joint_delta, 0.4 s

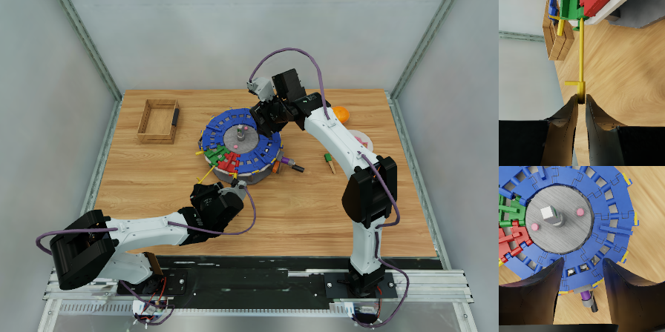R joints 27 113 110 -43 -16 -17, 439 -27 192, 44 55 -71, 78 -63 0, 50. L joints -59 76 32 -4 -61 26, 262 176 113, 91 18 -37, -28 -40 -87, 9. Camera -142 -3 941, 50 2 -86, 2 -100 -2

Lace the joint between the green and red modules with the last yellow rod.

R500500500500500500501 L502508506500501498491
